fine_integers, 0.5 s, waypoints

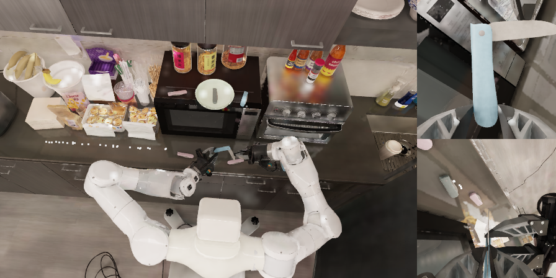R 435 -70 183, 7 86 -51, -87 30 38, 1. L 454 24 165, 83 -51 -24, -49 -44 -75, 21. Camera -84 34 1216, 50 3 -87, 10 -100 2
43458,-6992,18259,-11424,20296,10974,111,45366,2417,16456,-17464,15359,-17863,2054

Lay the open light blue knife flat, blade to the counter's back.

43627,-7369,18712,-12930,21757,10288,0,46574,3101,18896,-13813,18186,-15677,0
